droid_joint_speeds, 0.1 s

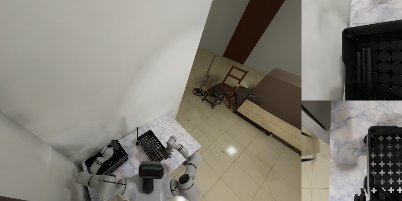R joints 46 93 -110 -94 -122 -107 104, 306 -186 132, 0 0 -100, 80 60 0, 37. L joints -11 -83 94 117 145 102 -158, 307 407 154, 29 26 -92, -69 -61 -39, 24. Camera -114 7 1340, 70 -1 -71, 1 -100 3

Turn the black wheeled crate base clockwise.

[-0.01, 0.06, -0.05, 0.01, -0.06, 0.02, 0.02, 0.43, 0.02, -0.03, 0.05, -0.07, 0.07, -0.12, 0.04, 0.64]
